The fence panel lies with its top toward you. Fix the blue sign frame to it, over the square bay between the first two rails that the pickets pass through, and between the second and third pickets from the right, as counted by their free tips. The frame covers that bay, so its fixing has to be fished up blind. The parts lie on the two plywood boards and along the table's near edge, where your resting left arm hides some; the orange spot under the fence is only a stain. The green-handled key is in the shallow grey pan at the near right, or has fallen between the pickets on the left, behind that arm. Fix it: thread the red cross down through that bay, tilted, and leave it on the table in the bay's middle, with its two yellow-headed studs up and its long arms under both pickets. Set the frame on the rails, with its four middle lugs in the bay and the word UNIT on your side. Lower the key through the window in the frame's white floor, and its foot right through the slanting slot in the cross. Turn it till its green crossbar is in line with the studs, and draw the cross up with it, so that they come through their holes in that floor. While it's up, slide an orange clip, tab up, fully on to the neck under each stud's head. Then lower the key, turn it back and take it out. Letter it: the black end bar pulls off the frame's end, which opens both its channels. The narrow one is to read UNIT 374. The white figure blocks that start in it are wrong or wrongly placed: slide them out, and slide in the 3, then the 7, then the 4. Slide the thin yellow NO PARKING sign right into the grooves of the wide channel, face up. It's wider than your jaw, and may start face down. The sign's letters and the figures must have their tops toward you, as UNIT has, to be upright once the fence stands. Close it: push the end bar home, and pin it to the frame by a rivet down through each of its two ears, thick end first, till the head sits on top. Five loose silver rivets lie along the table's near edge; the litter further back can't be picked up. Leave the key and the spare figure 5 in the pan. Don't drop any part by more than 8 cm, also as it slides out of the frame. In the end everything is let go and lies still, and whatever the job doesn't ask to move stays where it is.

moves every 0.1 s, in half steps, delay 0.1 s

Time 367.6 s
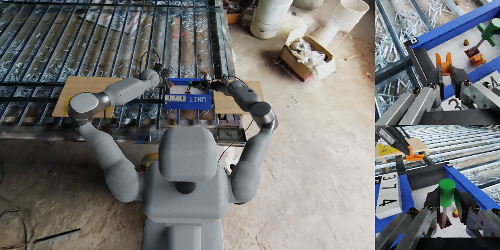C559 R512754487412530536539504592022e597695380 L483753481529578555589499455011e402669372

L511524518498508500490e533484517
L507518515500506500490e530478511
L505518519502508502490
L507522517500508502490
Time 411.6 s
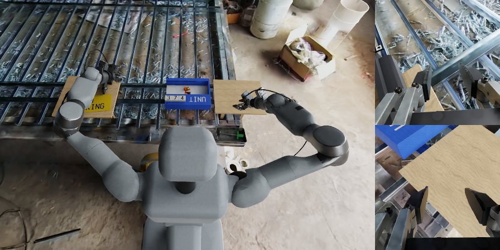C559 R584757450463574556577491563056e634663328 L405755495528572563586511449042e388676360

R492498499505522507505 L556500472500524498500
R492496501507524507505 L562502470498526498500
R490498502505522505500 L559500474498524498500
R486496502505522505500 L563498475498526498506
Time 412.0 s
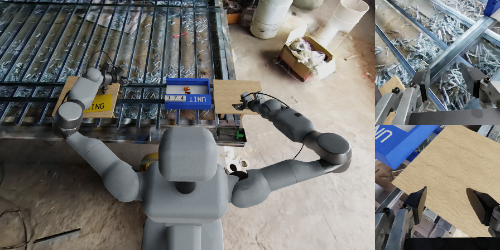C559 R584756450470571564586491550060e637666324 L415755490539572557577509437043e388675360

R490494504505524505500 L564500473498528498506e503510508
R490498500505520505500 L557500476498524498505e503512506
R490496504505520505500e506518501 L559498478497522496505
R491498506503524506500e503516508 L563498473498526498500
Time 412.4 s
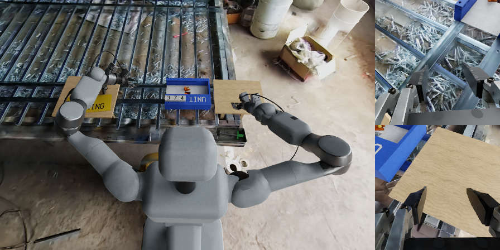C559 R584755452480567571594492534061e638668323 L427755484550573547564507423049e389676361

R489498506503520506500 L561498476500524498500
R487496506503520504500 L557500476500524498500
R491496510503524504500 L564502471498528498500
R487494508503518504500 L561502476498524498500
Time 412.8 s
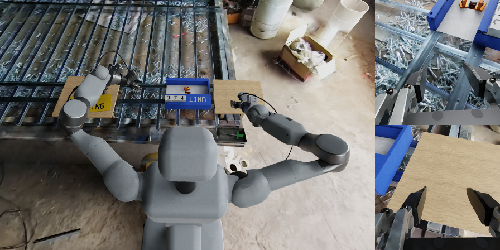C559 R583754454493565576599495514061e637669327 L442755477560572534546504411052e392676365

R489498508501518504506 L557500478498524498506
R492494511501522504506 L561502474498526498506
R489494510501520504500 L557500478500524498500e517516519
R491496510501516504500 L559502476498524498500e517518519
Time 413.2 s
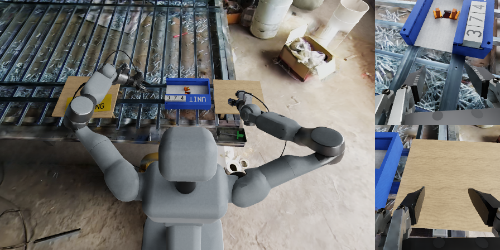C559 R583753456501565576600497500066e634666333 L453755472566572523531503405057e396676369

R493498507500514502500 L561498476497524496500
R495496509500514502500 L559498478500522498500
R495498505500508502500e496506515 L531500489500512500500
R497498505e501510506 L525502490500512500506
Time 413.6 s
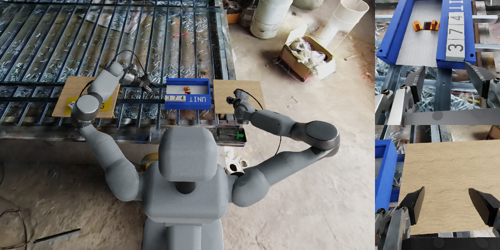C559 R581752458508564576600499490066e631664338 L464755467569571512516501401058e400679372

R500502502500504500500 L527502490500512498506
R502500502 L529502491498512498500
R500500502500502502500 L523500492498510500500
L520498497500506500500
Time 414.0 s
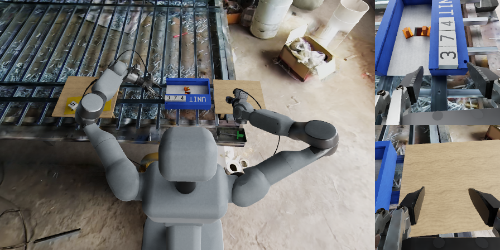C559 R581752458509564576599499489066e631665339 L469755465571571505507500400063e403680375

R502500502500504502500 L515500495500506500500
R500500502 L515500493500506498500
L515500495500506498500
R500498502 L513500496
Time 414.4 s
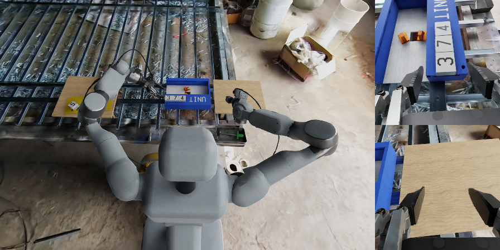C559 R581752458510564576599500487066e631665339 L472755464571570502503500400063e405680376

L512500498500504500500
L508500497
L504500499
L502500500
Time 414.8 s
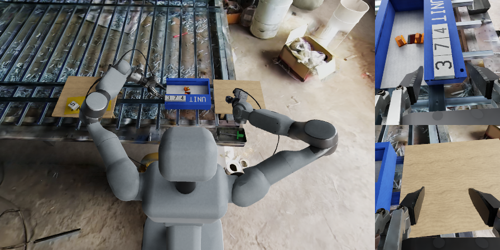C559 R581752458510564576599500487066e631665339 L473755463571570500500500400063e406680377

hold
L510516500500500500489
L518528501500500500489
L522534496500500500492
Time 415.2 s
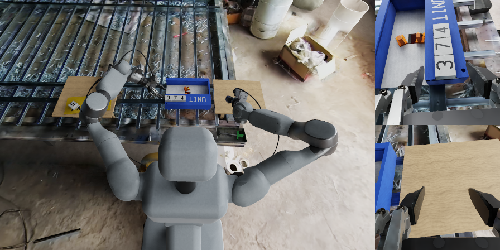C559 R581752458510564576599500487066e630665339 L475758463571570501501500400055e406681378

L518528497
L512522496
L510518496
L510516498
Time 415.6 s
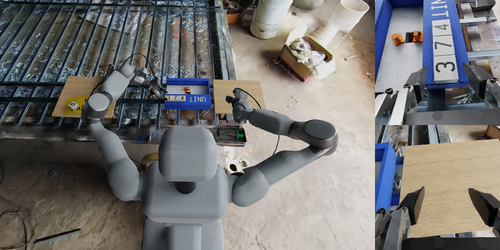C559 R581752458510564576599500487066e630665339 L477761463571570501501500400053e407683378

L508512499
L506512499
L506514501
L508516499
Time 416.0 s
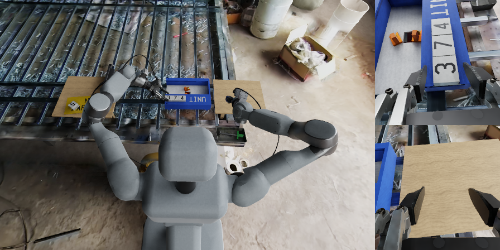C559 R581752458510564576599500487066e630665339 L478764463571570501501500400053e408684379

L506512499
L502506500498502502460
L502504500500502502460
L500502502500500500460
